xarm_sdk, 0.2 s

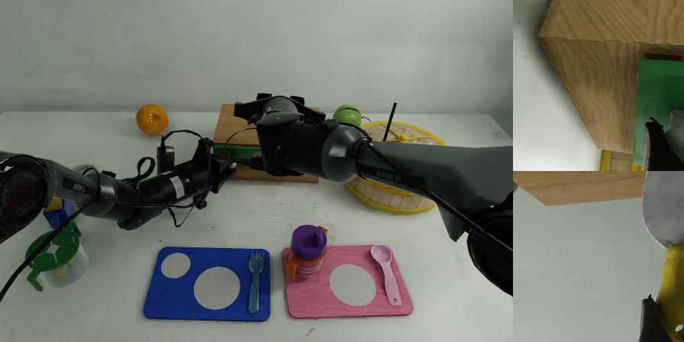R 538 -27 202, 95 -4 -32, 7 99 8, 26. L 518 65 79, 71 -66 -24, 18 -16 97, 20. Camera 12 19 520, 74 -1 -67, -1 -100 1
right.set_servo_cartesian([538.0, -27.0, 202.4, 165.4, 70.6, 162.2])
right.set_gripper_position(220)
left.set_servo_cartesian([517.6, 64.7, 78.8, 103.8, 0.0, 47.1])
left.set_gripper_position(170)

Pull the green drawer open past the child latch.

right.set_servo_cartesian([537.0, -27.6, 192.4, 167.7, 69.8, 164.0])
right.set_gripper_position(118)
left.set_gripper_position(77)
